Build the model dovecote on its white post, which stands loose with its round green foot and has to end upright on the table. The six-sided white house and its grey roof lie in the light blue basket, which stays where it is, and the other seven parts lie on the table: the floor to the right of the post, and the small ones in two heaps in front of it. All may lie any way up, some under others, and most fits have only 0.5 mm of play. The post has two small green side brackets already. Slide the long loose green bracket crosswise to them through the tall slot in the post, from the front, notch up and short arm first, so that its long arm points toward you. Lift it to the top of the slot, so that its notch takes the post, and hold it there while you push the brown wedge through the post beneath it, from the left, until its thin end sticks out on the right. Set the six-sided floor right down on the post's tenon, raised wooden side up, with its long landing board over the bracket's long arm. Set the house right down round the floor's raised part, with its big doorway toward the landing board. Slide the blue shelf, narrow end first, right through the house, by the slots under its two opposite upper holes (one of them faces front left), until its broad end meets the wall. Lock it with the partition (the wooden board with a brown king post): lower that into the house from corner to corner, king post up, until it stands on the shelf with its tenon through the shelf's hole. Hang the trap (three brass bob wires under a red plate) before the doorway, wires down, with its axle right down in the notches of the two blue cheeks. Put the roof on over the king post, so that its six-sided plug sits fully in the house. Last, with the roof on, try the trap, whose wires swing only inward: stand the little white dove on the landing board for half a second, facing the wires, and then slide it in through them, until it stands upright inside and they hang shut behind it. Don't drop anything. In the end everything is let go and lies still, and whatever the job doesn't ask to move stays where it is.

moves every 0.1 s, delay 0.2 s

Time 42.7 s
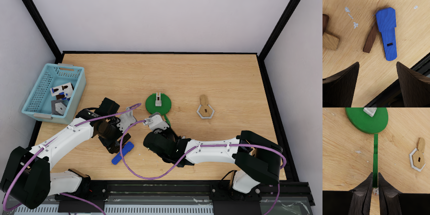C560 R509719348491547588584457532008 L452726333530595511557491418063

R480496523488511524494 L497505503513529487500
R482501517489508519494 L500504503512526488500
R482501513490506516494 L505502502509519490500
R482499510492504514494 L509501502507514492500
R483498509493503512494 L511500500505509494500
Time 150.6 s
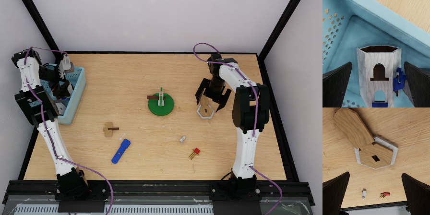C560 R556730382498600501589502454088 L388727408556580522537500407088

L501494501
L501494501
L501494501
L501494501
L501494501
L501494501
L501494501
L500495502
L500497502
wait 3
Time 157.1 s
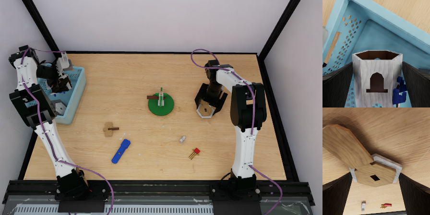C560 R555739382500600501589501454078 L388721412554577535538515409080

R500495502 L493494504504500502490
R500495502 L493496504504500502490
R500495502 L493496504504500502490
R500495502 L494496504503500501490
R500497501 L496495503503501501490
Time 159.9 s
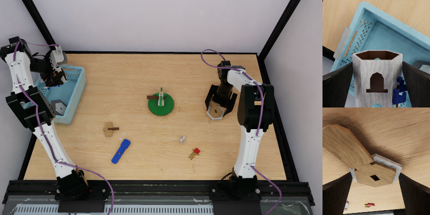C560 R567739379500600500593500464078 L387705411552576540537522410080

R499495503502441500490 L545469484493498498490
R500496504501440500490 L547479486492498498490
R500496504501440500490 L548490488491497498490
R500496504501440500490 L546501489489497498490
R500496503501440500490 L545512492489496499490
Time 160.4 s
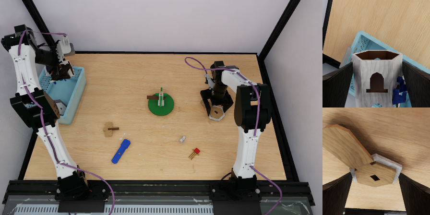C560 R568739378499600499596501528078 L402691408554575537535520409080

R500496502501440500490 L542518497491496500490
R500496500501440500490 L539522498492495501490
R500496501501440500490 L534525502494495502490
R499496502501439500490 L531529505495495502490
R499497503501439500490 L528533506496495502490
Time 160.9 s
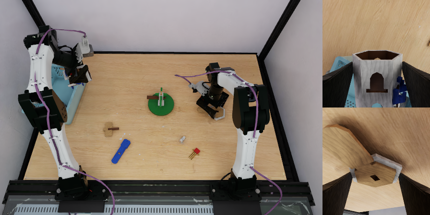C560 R569739378499600498558502582078 L422695404559576527535506406080

R498497503501439500490 L523539507496495502490
R498498502501439499490 L518543507497495503490
R497498502501439499490 L515543508498496503490
R496501502500455500490 L505545507499496503490
R495503502499470501490 L498544507500496503490
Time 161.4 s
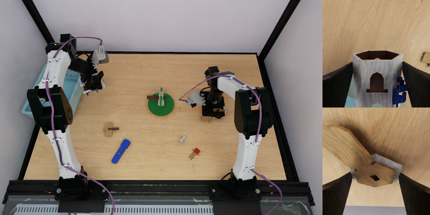C560 R571738380501600498488502599078 L434709403560577521536497407080

R495505502499484502490 L493544506500496503490
R496506499498491502490 L492539505499497503490
R496507497498494502490 L492536505499497503490
R497508496497496502490 L493535504499497503490
R497509496497497502490 L492538501497497503490
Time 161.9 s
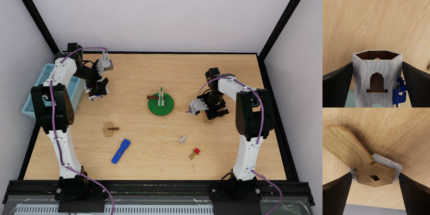C560 R571738381501600499465501594078 L435718404560576523536499407080

R497510496497498502490 L492538499496497503490
R497510496497498502490 L492535500496497503490
R497511496497498502490 L492533499496497503490
R497512495496498502490 L491532498496497503490
R497512495496498502490 L491533497496497503490
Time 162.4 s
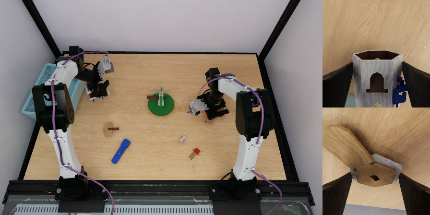C560 R571738382501600499464501593078 L435723405560576524536500407080

R497512495496498502490 L491532497495497503490
R497512495496498502490 L491529497495497503490
R496512495496498502490 L491526497495497503490
R496512495496498502490 L491523497496497503490
R496510495497498502490 L491522497496497503490
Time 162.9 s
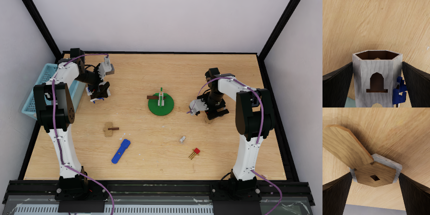C560 R571738382501600499463501593078 L435726405560576523536500407080

R497506496498499502490 L491522497496497503490
R497503498 L491521496496498503490
R497503498 L493516496496498502490
R497503498 L496508498
R497503498
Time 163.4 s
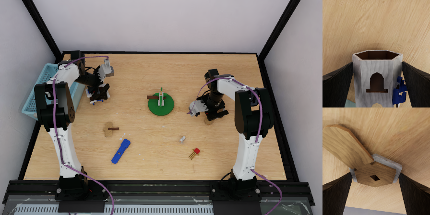C560 R570740381501600497463503593078 L433731404559578522538498407080

R497503498 L501497501
R497503498 L502497500
R497503498 L502497500
R497503498 L502497500
R497503498 L501497500
R498503498 L501497500
R498503498 L501497500
R498503498 L501497500
R497503498 L501497500
R497503497499500502514 L501497500501500500514
R497503497499499502513 L501497500501500500510
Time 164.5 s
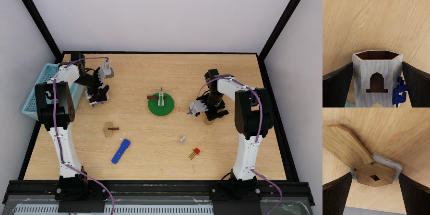C560 R570740381501600497462503593078 L432733404558579521539497408080

R498503497499500502512 L501497500501500500510
R499503497 L501497500
R499503497 L501498500
R499503497 L501498500
R499503497 L501497500
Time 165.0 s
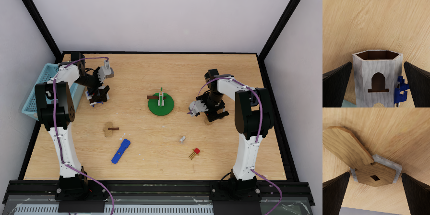C560 R570740381500600497462503592088 L432733404558579521539497408089

R499497497 L499492500
R499491497 L496486500
R499477497 L491477498
R499463499 L487470495
R499464499500516500500 L492460493500500505500
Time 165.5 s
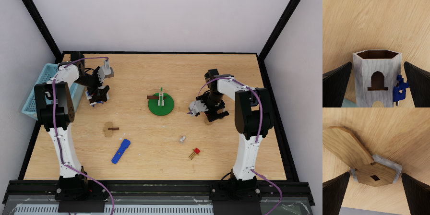C560 R570740381500600497462503592088 L432731404558579522539497408089

R502466501501531498500 L498452492502501510500
R505472501502543497500 L505450490502501514500
R507478499500555496500 L507450489502500518500
R507484497499564496500 L510453488501499521500
R507488497498557495500 L506466489499497519500
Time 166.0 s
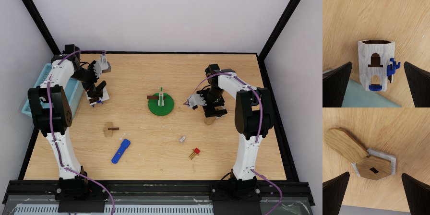C560 R568735381495600496482503598089 L430717401552582525540503408089

R508490495498564495500 L499474489499495522500
R509488495498570495500 L493480489500493524500
R510487498499579495500 L487491490501492527500
R510487500499584495500 L486498492502492529500
R510487499499586495500 L480513493503491530500
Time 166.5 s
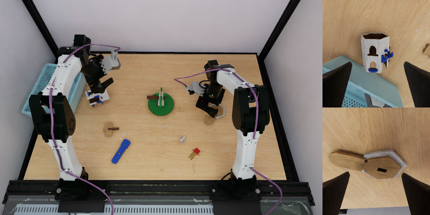C560 R566734380494600496547506588089 L434704398532590528539515409089

R508488499498587495500 L475528496504490530500
R507486501506568496500 L472538500506490530500
R507486503512548496500 L473536506508491527500
R507486505515530495500 L477525512510493523500
R508479510519519495500 L481516515511494519500
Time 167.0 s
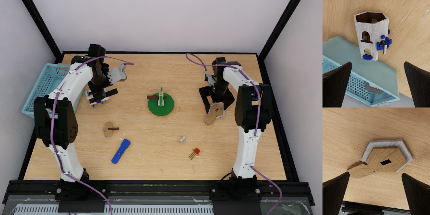C560 R566736377493600498599507516089 L429715391498596529538528412089

R509474519522514495500 L484512515510495516500
R509476521521512494500 L486512512508496514500
R510478519519510494500 L489512510506496512500
R511481518516509493500 L491512508505497511500
R511481516515508493500 L492513507504497510500
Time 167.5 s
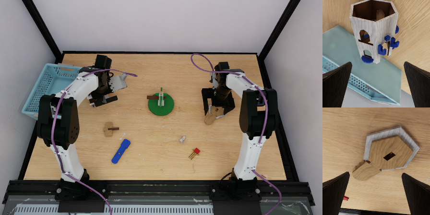C560 R565735375492599509600507504089 L425720393483592536536540416089

R512480516514508493500 L492515505503497510500
R512479515513508493500 L493513505502498508500
R512477515519510493500 L495510505501498507500
R513477515525512492500 L496509504500499506500
R514475515531514492500 L497509504499499505500
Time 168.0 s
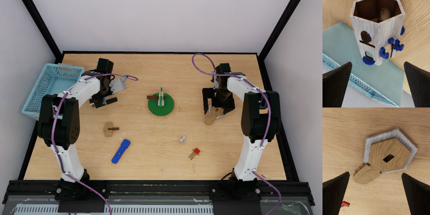C560 R565735376493598517600507501089 L423722394476589540535546418089

R515471522535516493500 L497510503499499505500
R512471529531514493500 L497510503499499505500
R510473531524511494500 L498509502499499504500
R509476530518509494500 L498506501499499503500
R509479523513508495500 L499502501
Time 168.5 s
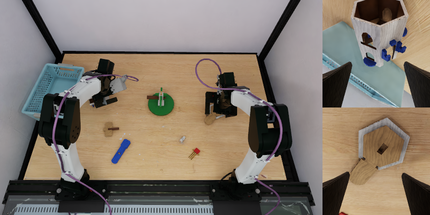C560 R566734374497592538600505494089 L422724394473588539534547418089

R510481518511508495500
R510482515509508495500
R509483513508507495500
R508485510507505496500
R506489507505504497500
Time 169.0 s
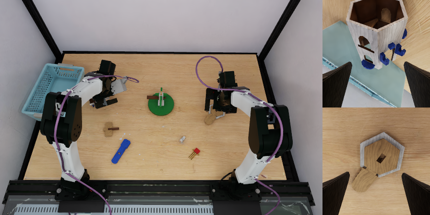C560 R567732378500590544600504491089 L422724394471588539534547419089

R504494505503502498500
R502498502
hold
hold
hold
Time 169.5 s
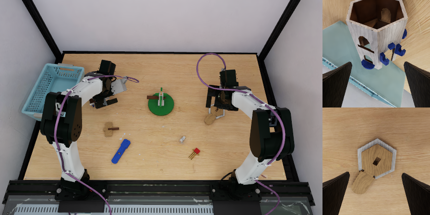C560 R569729380505587549599502487089 L422725394471588539534547419089

hold
R501511504 L511498506500499502500
R503522508500500500500 L522499510500497504500
R504533510 L531499512499495507500
R504543508 L532501508498494508500
R503537502 L517501500497493507500
R503527497 L498508497497493506500
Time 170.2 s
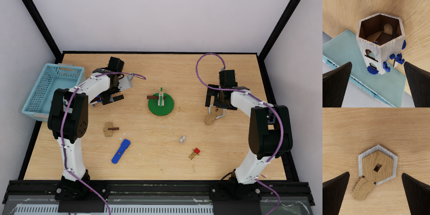C560 R568732383505586551599502487089 L431724400469586541533550420089

R503516496 L484512497497494505500
R503511496 L480516500497495504500
R504512494 L482513501498496503500
R504513492496500499500 L483510504499497502500
R504513492496500499500 L485506506501498502500
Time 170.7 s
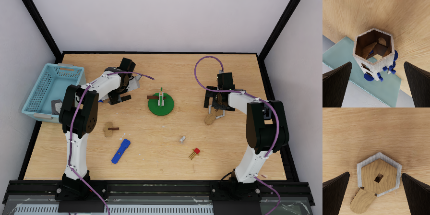C560 R568737385505585552599502487089 L435729401464586537533548419089

R504510494497500499500 L486506507
R503508495 L486507507
R503507495 L486508506
R503507495 L486508505
R503507495 L487507505
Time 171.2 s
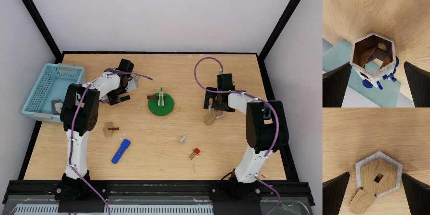C560 R568738384505586551599502487089 L434732403464586537535549420089

R503507495 L488504504
R503507495 L488502503
R503507495 L489500502
R503507495 L489499502
R503507495 L489499501
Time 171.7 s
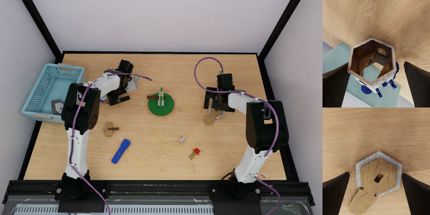C560 R568738384505586551599502487089 L433734404464585537535550421089

R503507495 L489499501
R503507495 L489499501
R503507495 L492500500
R503507495 L497500499
R503507495
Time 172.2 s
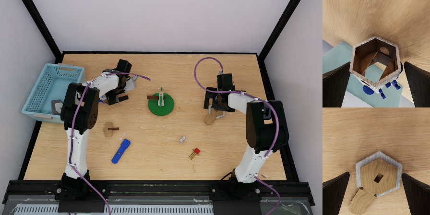C560 R568738384505586551599502487089 L430734404463585537535550421089

R503507495 L501501498
R503507495 L501501498
R503507495 L502502498
R503507495 L501502498
R503507495 L501501498
R503507495 L501501498
R503507495 L501502498
R503507495 L500502498
R503507495 L499501498
R503507495
R503507495
R503507495
